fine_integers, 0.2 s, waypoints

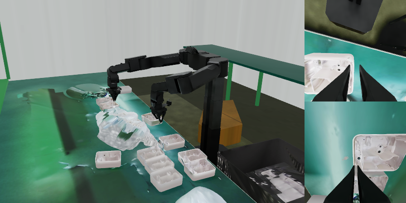R 582 -267 58, 0 2 -100, 99 14 0, 6. L 378 149 32, -16 -5 -99, -28 96 0, 23. Camera 998 1680 765, -33 -88 -34, -94 35 0
58172,-26666,5841,-20459,-23663,-179,646,37771,14853,3210,4285,-29474,400,2302

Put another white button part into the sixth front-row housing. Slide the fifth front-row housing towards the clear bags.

58375,-26718,5946,-20549,-23799,27,0,37831,14288,2811,4135,-29438,322,2587
